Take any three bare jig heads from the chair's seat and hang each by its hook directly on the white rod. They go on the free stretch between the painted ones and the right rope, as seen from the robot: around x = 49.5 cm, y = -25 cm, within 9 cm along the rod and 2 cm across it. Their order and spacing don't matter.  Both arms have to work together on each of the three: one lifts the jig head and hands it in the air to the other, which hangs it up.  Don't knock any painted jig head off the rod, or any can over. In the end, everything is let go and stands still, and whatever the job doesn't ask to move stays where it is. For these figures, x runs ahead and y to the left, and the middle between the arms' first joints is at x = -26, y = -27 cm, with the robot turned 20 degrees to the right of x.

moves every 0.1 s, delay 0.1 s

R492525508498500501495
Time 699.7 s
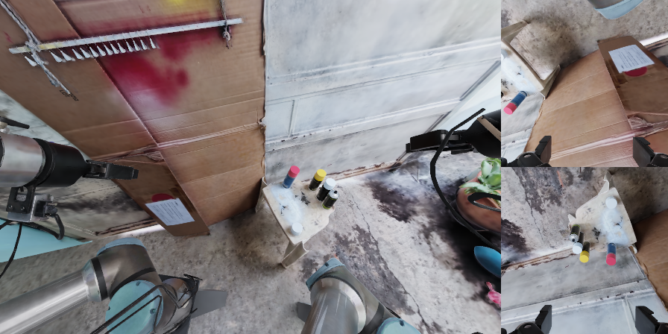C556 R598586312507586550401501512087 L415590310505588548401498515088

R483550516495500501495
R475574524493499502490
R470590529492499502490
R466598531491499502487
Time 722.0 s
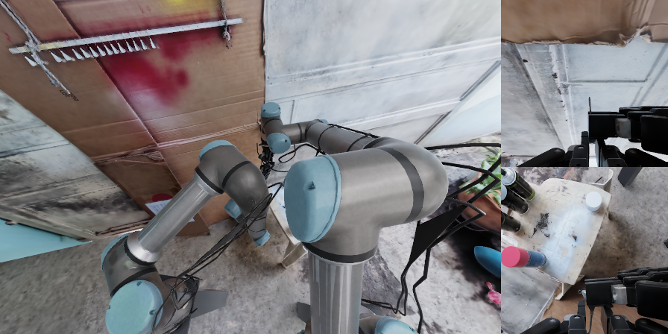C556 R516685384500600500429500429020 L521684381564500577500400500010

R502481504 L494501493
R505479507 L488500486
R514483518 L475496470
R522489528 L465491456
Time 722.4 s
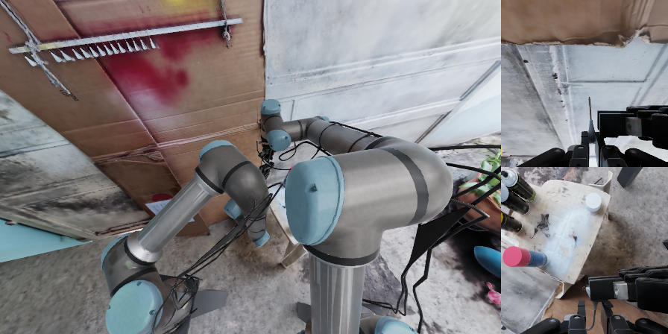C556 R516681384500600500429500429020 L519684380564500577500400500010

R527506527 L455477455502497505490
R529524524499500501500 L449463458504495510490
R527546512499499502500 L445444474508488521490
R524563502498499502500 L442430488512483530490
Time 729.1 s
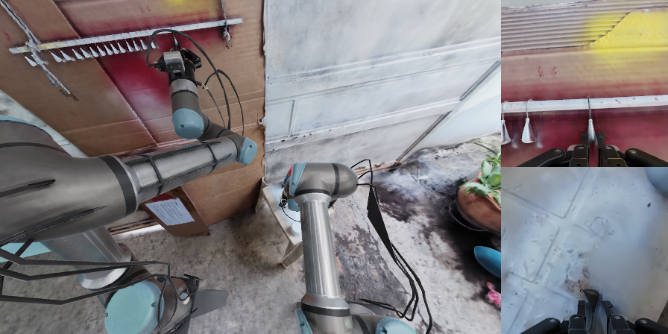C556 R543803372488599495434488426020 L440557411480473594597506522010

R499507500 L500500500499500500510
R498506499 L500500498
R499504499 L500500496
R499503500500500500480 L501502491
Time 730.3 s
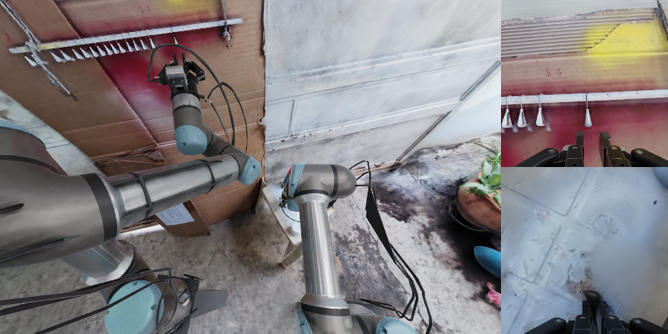C556 R543805373489599495435489425011 L443563398481474595598505521020

R500492498 L541576460488518468500
R501482499 L545585462486521463500
R502473502 L547589464486522461500
R505449504 L548592464485522459500
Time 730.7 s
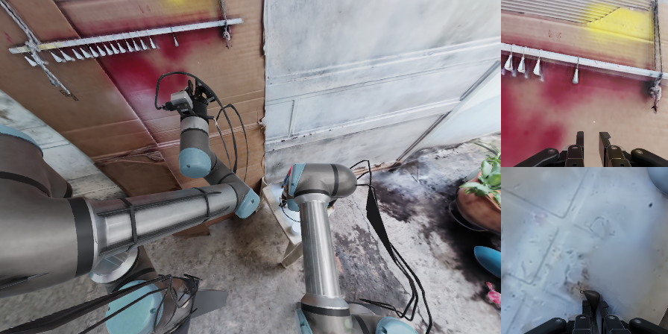C556 R543803372489599494435488425011 L453579388490487599598483508020

R508428505 L549593465485523459500
R510410506 L550593465484523458500
R512398506 L551594465484523459500
R509393507 L551594465484523459500
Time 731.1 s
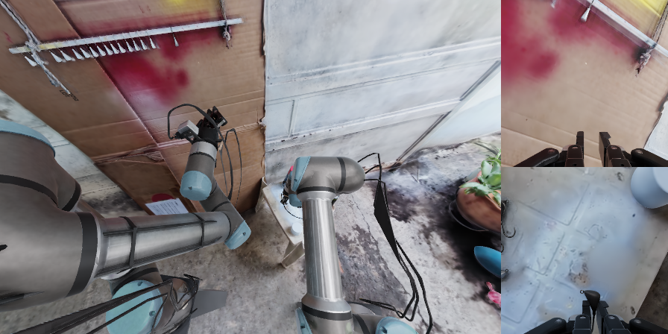C556 R545785373488599494435488425011 L466604378509502600584447493020

R506390508 L551594464484523459500
R494390511501501498490 L550593464484523459500
R484390513502501497490 L550593463484524458500
R473390516502502496490 L550592464484524458500
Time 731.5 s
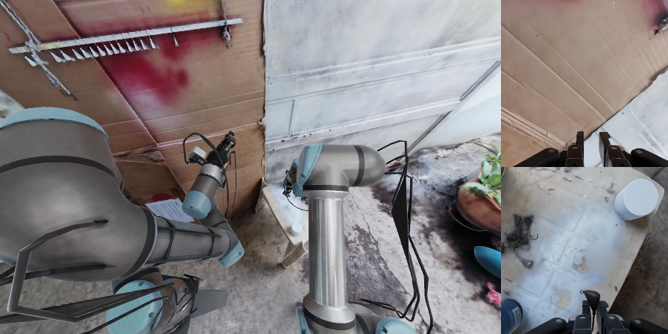C556 R546763376489599494434488426011 L477624371527508596563423488020

R465390518502502495490 L549591465484524458500
R461390519502502495490 L547587468484524459500
R458390520502503495490 L545583472484524459500
R457389521503503495490 L545583481486520465500
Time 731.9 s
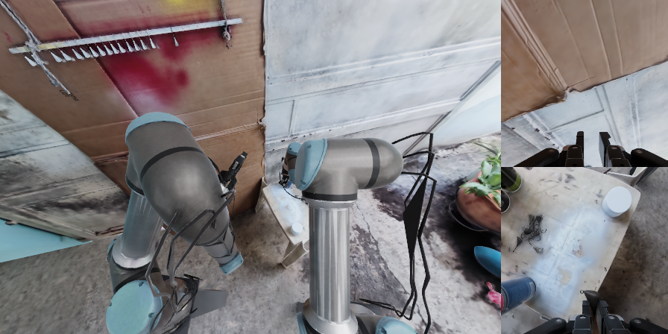C556 R539737380492600496433492426011 L489646363549507587530405491020

R457390521503503495490 L545584488489517471500
R457390521503503495490 L545583503492511480500
R457390520503502495490 L544582517495507488500
R459402510502502496490 L542572529498504493500
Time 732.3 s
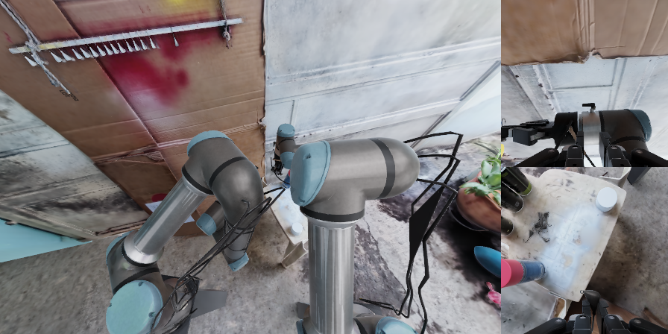C556 R529711386496600498431496428011 L500666360562502578505400498020

R460415500502502496490 L540563537499502497500
R466436491 L537546540
R472453485 L535530541
R481470487 L525518531
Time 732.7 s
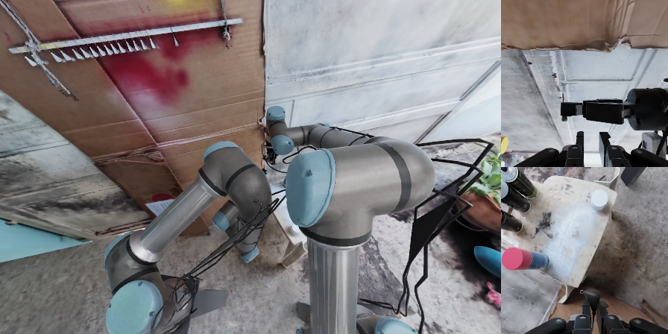C556 R520691387500600499429499429011 L510681368564500577500400500020

R488482490 L517509521
R493490493 L509505512
R496495496 L504503506
R498497497 L502502503
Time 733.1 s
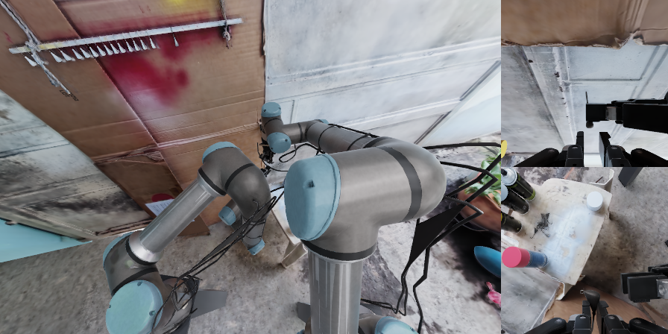C556 R517685385500600500429500429011 L515684374564500577500400500020

R498498498
R499498499
hold
hold
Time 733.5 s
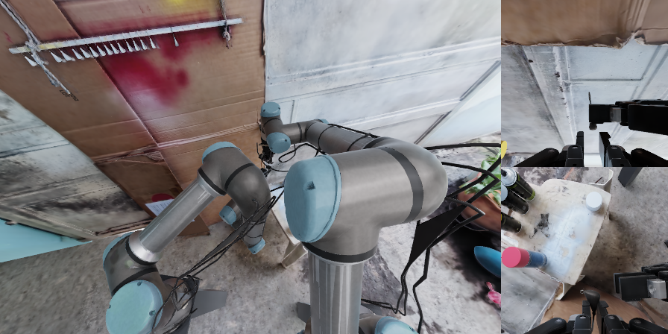C556 R516685384500600500429500429011 L516684374564500577500400500020

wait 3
L503497506
L506495513
L509495517
L511494518
L512495518
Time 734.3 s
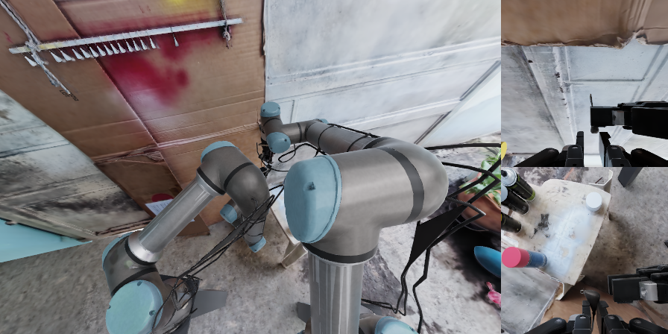C556 R516684384501600500429500429011 L517684377564501577501400500020

L512497517
L510497513
L508498510
L505498507500500499480
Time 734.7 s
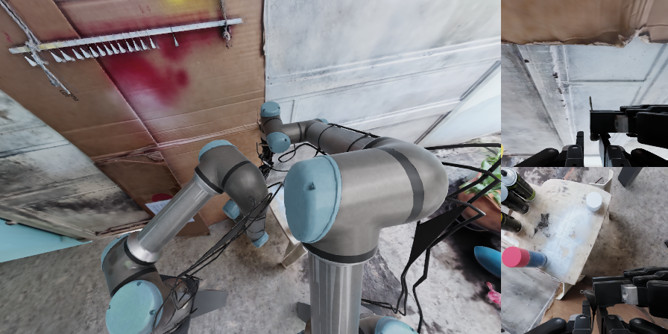C556 R516684384500600500429500429011 L519684380564501577501400500020

L504498504500500499480
L502498503500500499480
L501498502
L501500501500500500490
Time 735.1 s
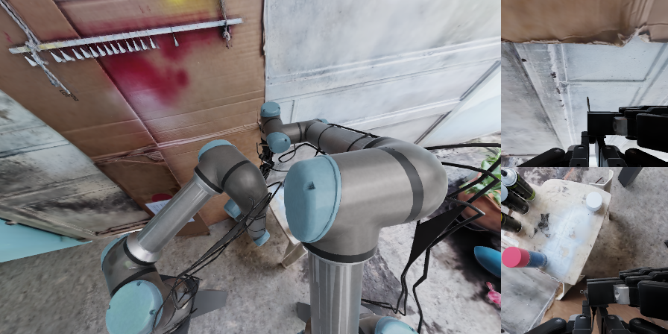C556 R516685384500600500429500429011 L520683381564500577500400500010

L501500501500500500490
L501500501500500500490
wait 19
R499500499500499501514
R499500499500499501510
R499500499500499501510
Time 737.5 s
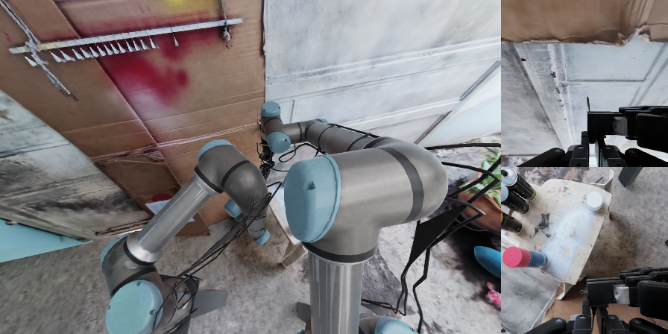C556 R516684384500600500429500429011 L521683382564500577500400500010

R499500498500500500510
R499495498499500500509
R500489499
R502482501
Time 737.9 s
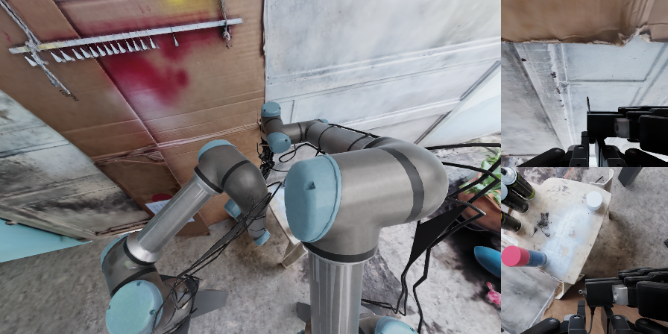C556 R516685384500600500430500429020 L521683382564500577500400500010

R503476505
R515480518 L495500494
R526486530 L490500488
R537503532500510500500 L480496476
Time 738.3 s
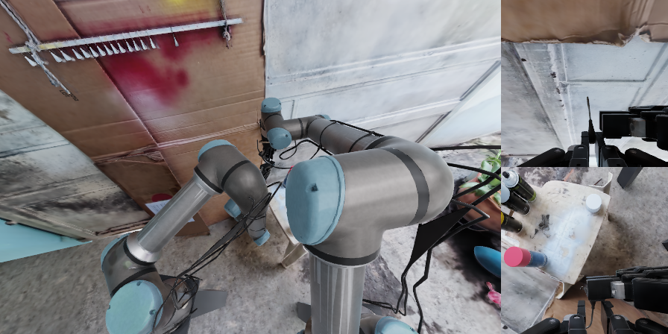C556 R517680385500600499430499429020 L520683381564500577500400500010

R543520530499521500500 L472494465
R547538521498533499500 L462483459500500501490
R549550514497541499500 L456473456501499502490
R550558509496547499500 L453456468505493513490
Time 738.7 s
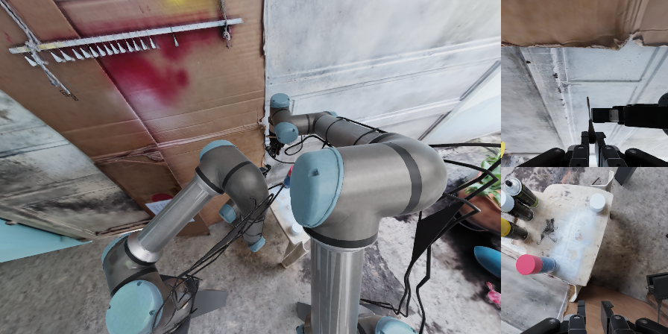C556 R528684393500600498418499443020 L513681373564500577500400500010

R551563505496549499500 L452443481509487523490
R551566503496551499500 L452428496513482533490
R551567502496551499500 L452419507515479539490
R551568501496552499500 L451412514516477543490
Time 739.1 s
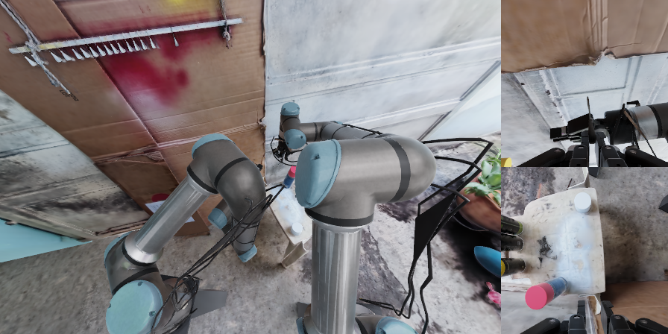C556 R539697394500600496403499476020 L503670369557504582516401494010

R551568501496552499500 L450409517517476545490
R551568501496552499500 L450406519517476545490
R550568501496552499500 L450405519517476546490
R550568501496552499500 L450404519517475546490
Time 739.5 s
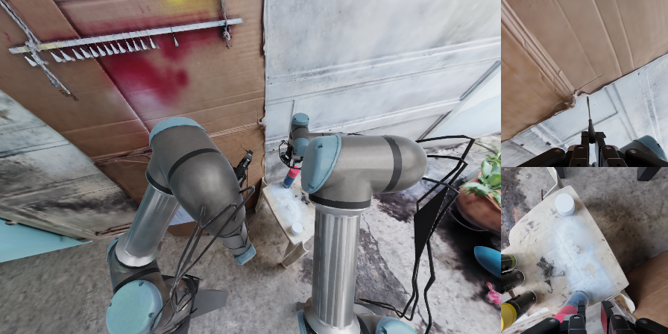C556 R551713394498600493402499519020 L492648374537508593552415487010

R550568501496552499500 L450404519517475546490
R550567501496552500500 L450403520517475546490
R550567502496552500500 L451403520517475545490
R550567502496552500500 L451403520516475545490
